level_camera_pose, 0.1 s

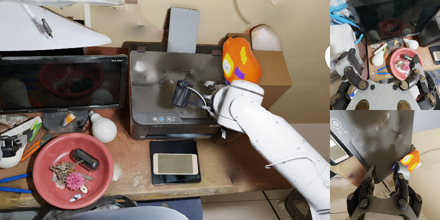R 257 767 446, -1 83 56, 20 -54 82, 46. L -263 732 297, 6 56 82, 100 1 -7, 121. Camera 1037, 15 88 45, 99 -16 0
R564692362499583556520446582046 L434683324506556582600501493121

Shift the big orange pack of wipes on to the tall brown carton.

R566691369504580559520441578045
